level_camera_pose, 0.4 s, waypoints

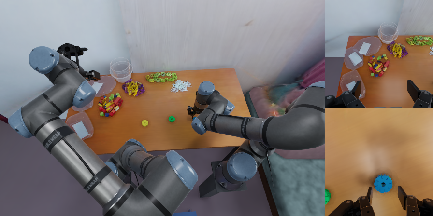R 198 1030 539, 0 100 0, 96 0 -28, 52. L -347 637 528, -4 87 49, 100 1 6, 87. Camera 1079, -2 86 51, 100 2 0
R550758385500600500596500472052 L413659382496587549600501506087

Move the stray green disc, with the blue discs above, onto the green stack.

R549766385500600500596500472052
